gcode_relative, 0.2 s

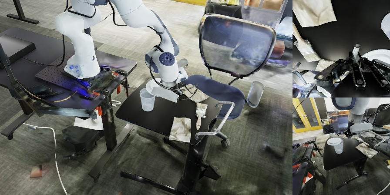R 543 30 102, -1 35 -94, -100 2 1, 11. Camera 873 -951 1014, -33 67 -67, 90 45 0

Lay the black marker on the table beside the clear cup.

G91 G1 X3.0 Y3.9 Z-18.5 A3.6 B0.0 C1.7 S0.5
